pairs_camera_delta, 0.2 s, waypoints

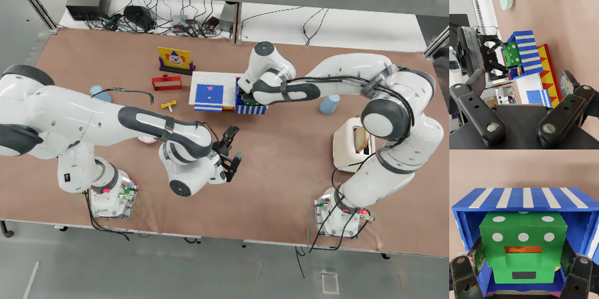R 130 -244 1196, -2 29 96, -100 -4 -1, 72. L 34 -48 985, 47 -46 76, -29 73 62, 85. Camera 1190, 2 -40 -92

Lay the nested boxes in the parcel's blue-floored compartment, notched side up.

R: position x=-6 y=+8 z=+17 rotation rx=-0.6 ry=+0.6 rz=+1.5 grip=-40 | L: rotation rx=-0.1 ry=+0.0 rz=+0.0 grip=+1
